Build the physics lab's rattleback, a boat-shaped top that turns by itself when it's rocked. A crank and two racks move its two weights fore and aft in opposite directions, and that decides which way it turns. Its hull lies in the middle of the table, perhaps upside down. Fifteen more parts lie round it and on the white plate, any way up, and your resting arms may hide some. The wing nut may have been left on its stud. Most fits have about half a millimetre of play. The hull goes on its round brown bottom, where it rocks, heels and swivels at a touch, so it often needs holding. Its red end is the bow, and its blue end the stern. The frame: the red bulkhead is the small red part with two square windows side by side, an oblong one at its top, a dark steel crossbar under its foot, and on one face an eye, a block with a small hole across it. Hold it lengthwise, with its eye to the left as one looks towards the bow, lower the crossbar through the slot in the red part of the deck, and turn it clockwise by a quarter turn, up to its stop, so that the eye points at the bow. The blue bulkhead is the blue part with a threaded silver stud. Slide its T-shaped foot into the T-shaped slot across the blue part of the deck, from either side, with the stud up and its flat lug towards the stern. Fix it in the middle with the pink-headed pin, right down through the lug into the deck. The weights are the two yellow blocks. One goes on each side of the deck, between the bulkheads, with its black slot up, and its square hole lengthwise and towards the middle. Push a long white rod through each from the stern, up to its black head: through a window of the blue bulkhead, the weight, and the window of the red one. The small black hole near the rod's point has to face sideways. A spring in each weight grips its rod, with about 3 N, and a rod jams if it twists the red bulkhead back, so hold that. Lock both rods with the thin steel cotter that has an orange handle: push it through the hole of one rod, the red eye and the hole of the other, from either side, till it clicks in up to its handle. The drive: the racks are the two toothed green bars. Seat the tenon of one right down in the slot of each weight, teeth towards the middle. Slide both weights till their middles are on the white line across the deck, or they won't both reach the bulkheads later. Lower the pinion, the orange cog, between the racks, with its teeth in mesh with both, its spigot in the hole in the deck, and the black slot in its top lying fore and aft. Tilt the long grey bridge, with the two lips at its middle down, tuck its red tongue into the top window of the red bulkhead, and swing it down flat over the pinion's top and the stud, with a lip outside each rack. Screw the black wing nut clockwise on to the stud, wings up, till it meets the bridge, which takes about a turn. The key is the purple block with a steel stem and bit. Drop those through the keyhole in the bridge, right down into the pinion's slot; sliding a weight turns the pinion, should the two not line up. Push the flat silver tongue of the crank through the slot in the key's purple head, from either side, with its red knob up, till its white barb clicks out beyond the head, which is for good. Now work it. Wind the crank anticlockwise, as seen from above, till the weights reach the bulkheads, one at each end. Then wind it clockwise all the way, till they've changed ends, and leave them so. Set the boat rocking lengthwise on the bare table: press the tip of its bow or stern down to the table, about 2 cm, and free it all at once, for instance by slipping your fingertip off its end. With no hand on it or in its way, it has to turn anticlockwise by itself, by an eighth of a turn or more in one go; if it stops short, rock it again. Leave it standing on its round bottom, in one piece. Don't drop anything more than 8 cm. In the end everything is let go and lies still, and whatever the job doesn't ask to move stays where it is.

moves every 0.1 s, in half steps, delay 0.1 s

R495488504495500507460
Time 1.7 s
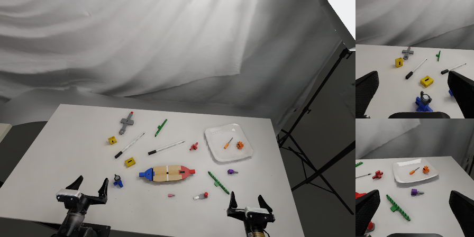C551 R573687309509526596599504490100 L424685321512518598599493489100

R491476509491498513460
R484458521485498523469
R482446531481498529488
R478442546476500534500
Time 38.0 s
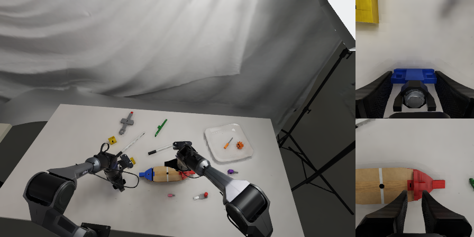C551 R513708346499597525600500503026 L437728335501600501561500421060

R518512500491472495523 L529452499500510500490
R523518502488466495505 L558450500500520500490
R523520502488464495500 L581462496500530500490
R522520500488464495500 L590472492500532500490
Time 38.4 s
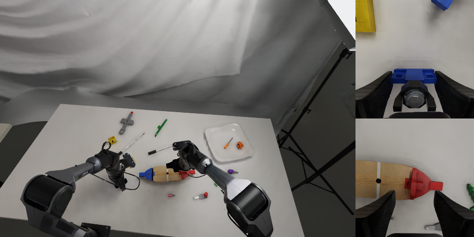C551 R515709345497598521598499518055 L441723334500600500556500417060

R520516499490468498500 L578480491500528500490
R518516500490468498500 L577486484500528500490
R520516499491468500500 L580492476498528501490
R519516497493470499500 L576492474498526501490
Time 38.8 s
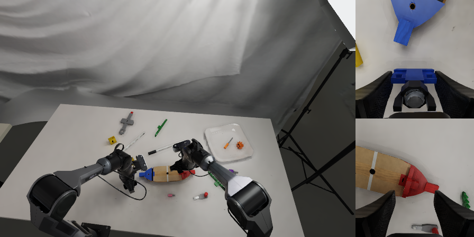C551 R517710346495599515593499536055 L454721332500600501541501409060

R517516498493470499500 L576494469498528501490
R518518496493470499500 L577492467498528501490
R520520495491470500500 L574494466498528501490
R520518495492470502500 L574494459498526501490
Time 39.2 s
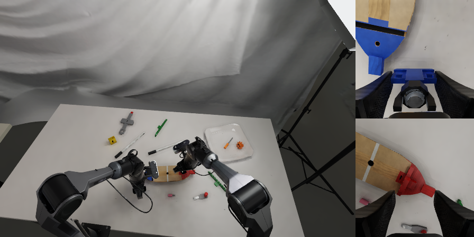C551 R519711346492599512585501552055 L466721327500600501525501403060

R520518495492470502500 L571494454497526499490
R519518493494472501500 L567492454497524499490
R516516492494480501500 L547492468497516499490
R516518492494474501500 L527494482498508501490
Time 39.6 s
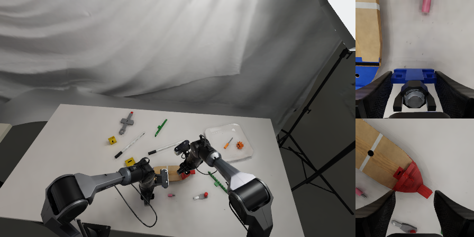C551 R521712346489599508576503565055 L477721321499600500510500401060

R520518495493466504500 L513494491
R523520493494458505500 L507494496
R524520495495456507500 L507492496
R522518496497456508500 L505492497
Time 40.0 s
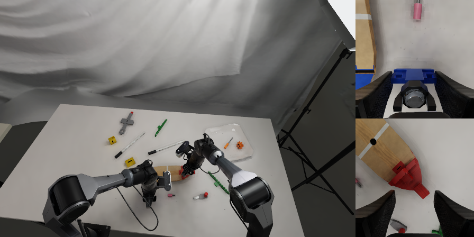C551 R523714346485599504562506578055 L478721319499600500508500400060

R522518494498454510500 L506494499
R522516494501454511500 L506494499
R522516494501454511500 L504496498
R522516494503456512500
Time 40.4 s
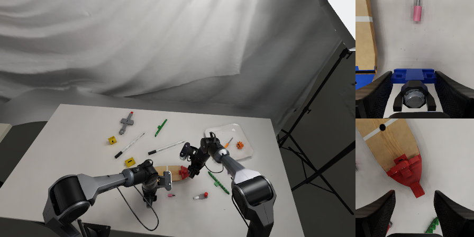C551 R526715347478598501540508591055 L479720319499600500508500400060

R521516497503456512500
R521514497504456513500
R520514499507456514500
R519512497509458513500
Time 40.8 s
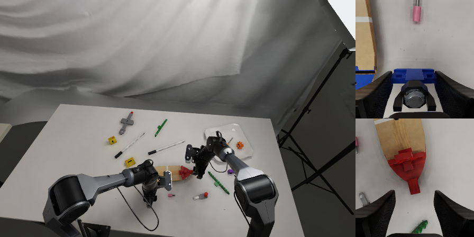C551 R528715347472596499515506599055 L479720319499600500508500400060

R519512497510458515500
R515510495505472511500
R510510493501486506500
R506510490
